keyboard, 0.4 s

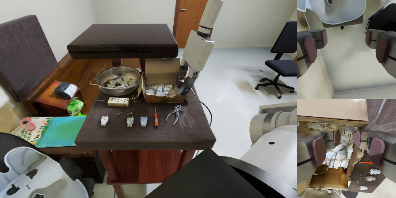R 173 451 608, -17 98 -2, 10 0 -99, 44. L -616 540 56, 4 100 -4, 99 -5 -10, 102. Base. Head -35 40. Camera 514, 0 65 76, 100 0 0

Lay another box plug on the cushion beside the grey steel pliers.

R> d1 f4 s1 x7
